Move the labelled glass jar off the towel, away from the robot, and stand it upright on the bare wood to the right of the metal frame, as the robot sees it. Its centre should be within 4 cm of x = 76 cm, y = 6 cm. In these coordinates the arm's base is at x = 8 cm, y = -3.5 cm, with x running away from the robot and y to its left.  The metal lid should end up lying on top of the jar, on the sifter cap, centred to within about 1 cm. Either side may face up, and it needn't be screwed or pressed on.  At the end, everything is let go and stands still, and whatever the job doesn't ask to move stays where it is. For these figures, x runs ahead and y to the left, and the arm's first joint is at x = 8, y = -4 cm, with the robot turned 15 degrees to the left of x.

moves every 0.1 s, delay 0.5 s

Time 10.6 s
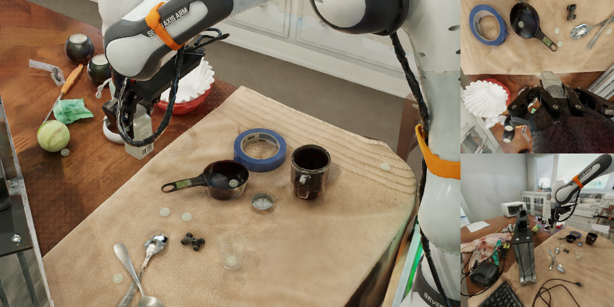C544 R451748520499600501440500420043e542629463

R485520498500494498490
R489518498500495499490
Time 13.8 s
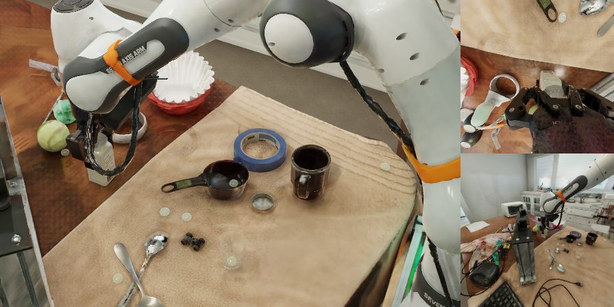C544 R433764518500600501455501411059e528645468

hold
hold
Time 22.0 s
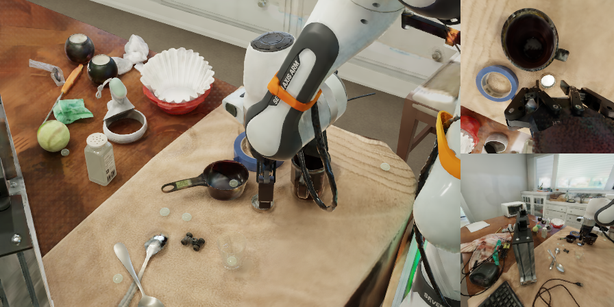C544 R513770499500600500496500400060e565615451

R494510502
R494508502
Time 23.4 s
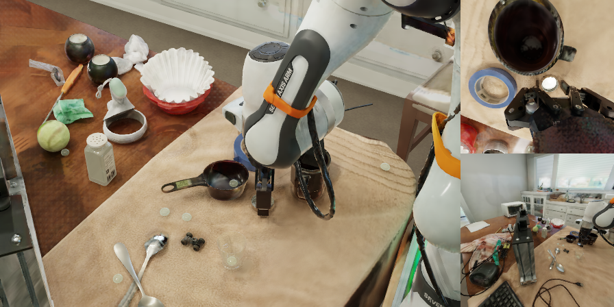C544 R512775499500600500493500400060e561617455

hold
hold
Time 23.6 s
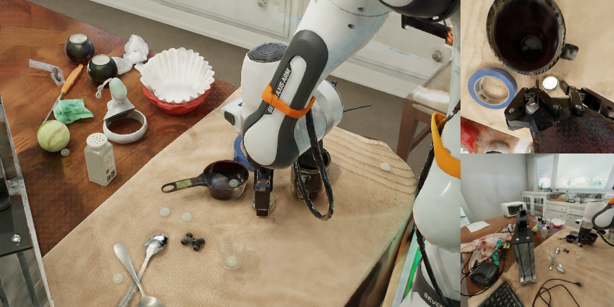C544 R512776499500600499492499400060e560618455

hold
hold
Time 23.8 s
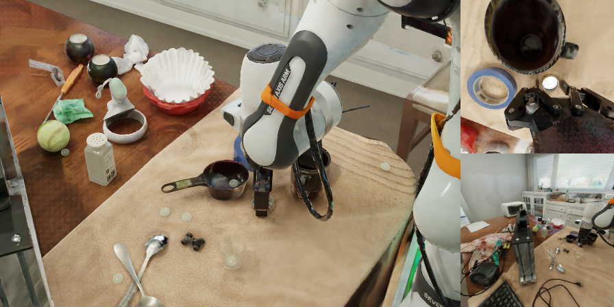C544 R512776499500600499492499400060e560618455

hold
hold
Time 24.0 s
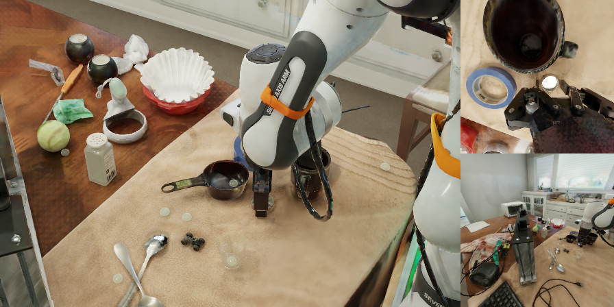C544 R511776499500600499492499400060e560618455

R501499500501500500460
R501499500501500500460
R502499500500500500460
R502499499500500500460
R502499499500500500460
R502499499500500500460
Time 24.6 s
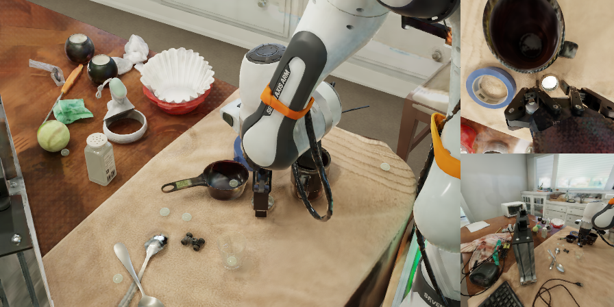C544 R511776499500600500493500400059e560618455

R502499499500500500460
R501499498
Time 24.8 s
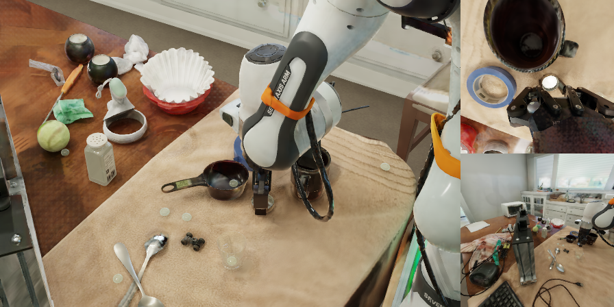C544 R511776499500600500493500400045e560618455

R501499498
hold
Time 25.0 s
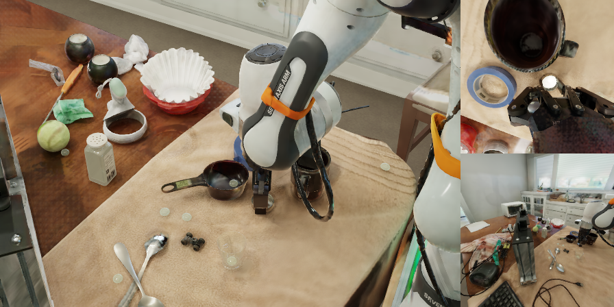C544 R511776499500600500493500400044e560618455

hold
R500489500
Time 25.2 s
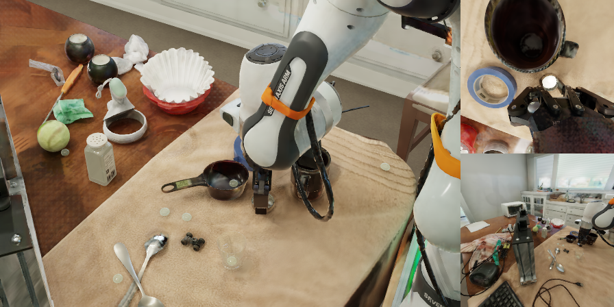C544 R511776499500600500492500400044e560618455

R500480501
R496461501
R493446501
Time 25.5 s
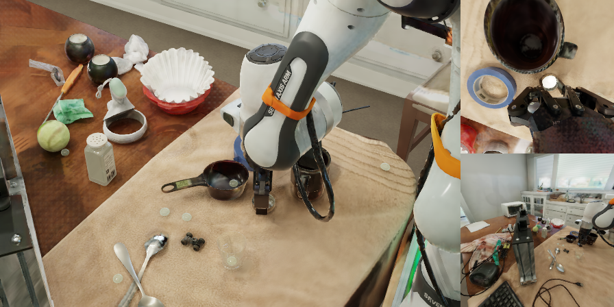C544 R512776499500600500493500400044e560618455

R488449501
R483457502
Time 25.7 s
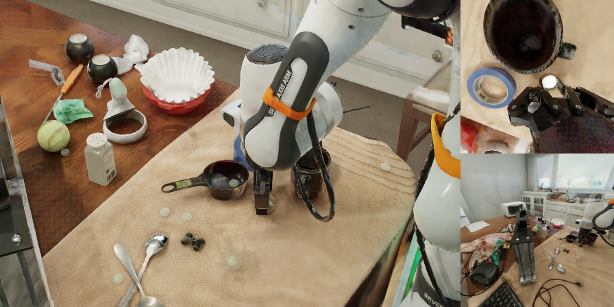C544 R512776499500600500493500400044e560617455

R486474500
R489489499
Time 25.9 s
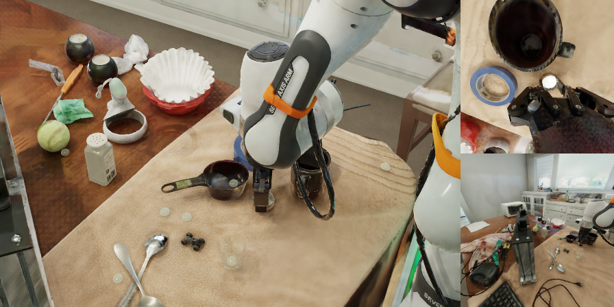C544 R511773499500600501493501400044e562616453

R493498498497501499490
R494502498497501499490
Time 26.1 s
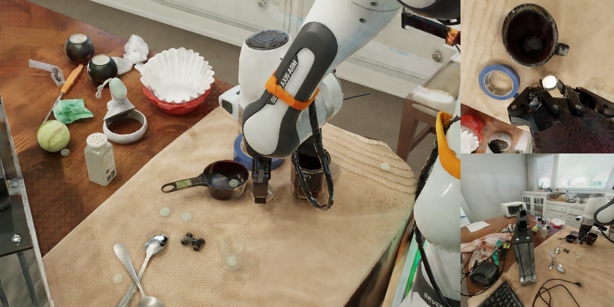C544 R511767500500600501493501400044e566614449

R494502498497501499490
R494502498497501499490
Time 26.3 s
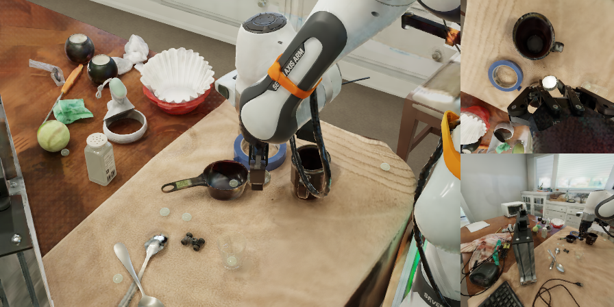C544 R509760501499600502494502400044e570612445

R495502499497501499490
R496502501
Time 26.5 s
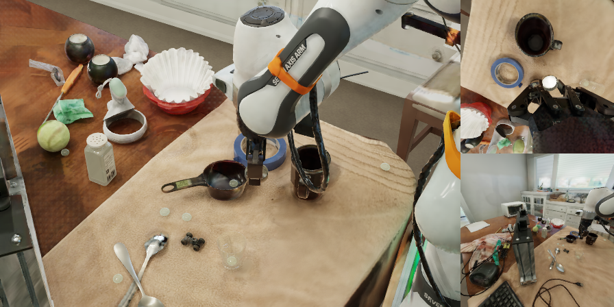C544 R508758501499600503494503400044e571612443

R498503502
R499503503
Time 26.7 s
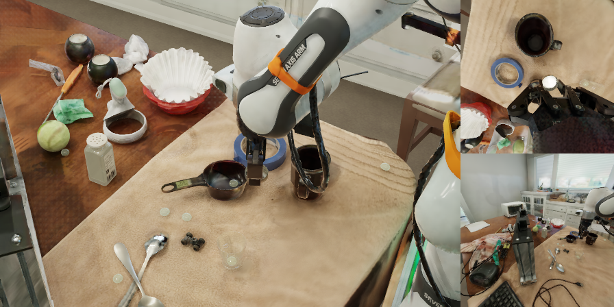C544 R508758500499600502494502400044e571612443

R501502502
R501501502
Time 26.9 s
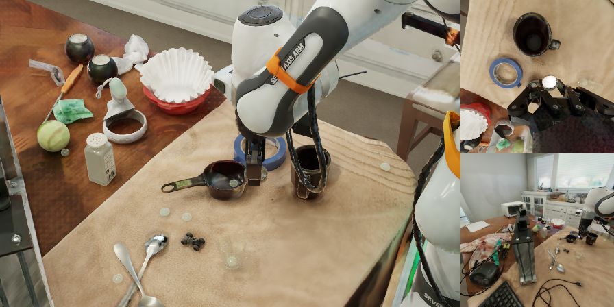C544 R507758500499600501493501400044e571612443

R502499501
R502498501
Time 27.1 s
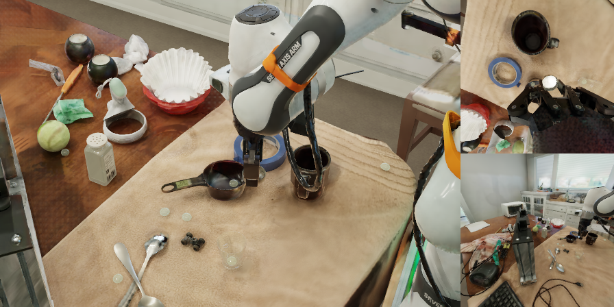C544 R507758500500600500492500400044e570612444

R501498501
R501498500
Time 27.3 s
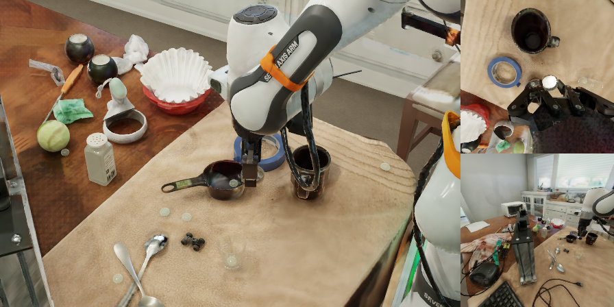C544 R506758500500600500492500400044e570612444

hold
hold
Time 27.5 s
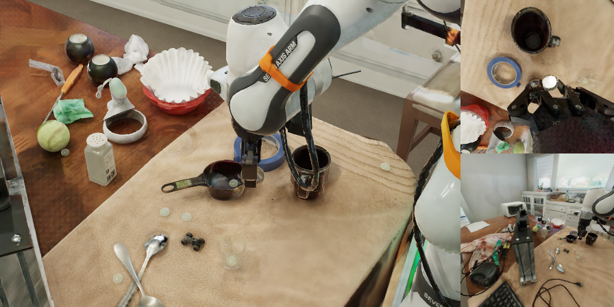C544 R506759500500600499492499400044e569612445

hold
hold
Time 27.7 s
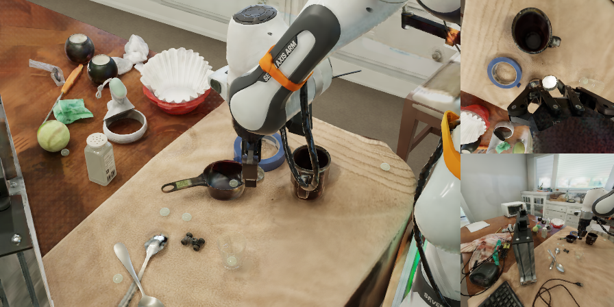C544 R506759500500600499492499400044e569612445

hold
R498498501e501500499
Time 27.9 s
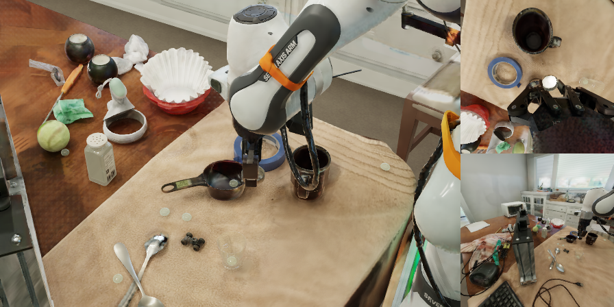C544 R506759500500600499492499400044e569612445

R490496505e496501502
R478494511e490503507
R462491518e482507513
R447490523e472511520
R432491527e462516527
R422493528e454521531
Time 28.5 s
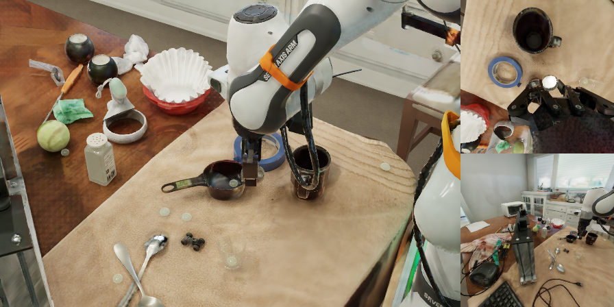C544 R506758500500600500493500400044e569612445

R414495529e448526534
R409497528499503498490e443531534
